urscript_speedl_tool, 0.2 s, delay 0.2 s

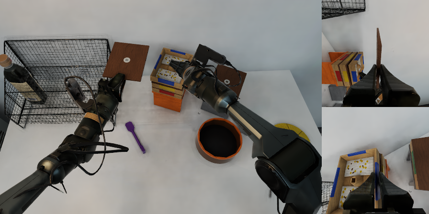R 92 592 490, -1 69 73, 89 34 -31, 8. L -115 508 387, 36 1 93, 0 -100 1, 6. Camera 792, 0 87 50, 100 0 0

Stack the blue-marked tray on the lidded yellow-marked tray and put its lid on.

speedl(in_tool([0.000, 0.008, 0.005, 0.00, 0.00, 0.00]), a=5) # right
rq_move(255) # right
speedl(in_tool([0.000, 0.000, 0.000, 0.00, 0.00, 0.00]), a=5) # left
rq_move(255) # left
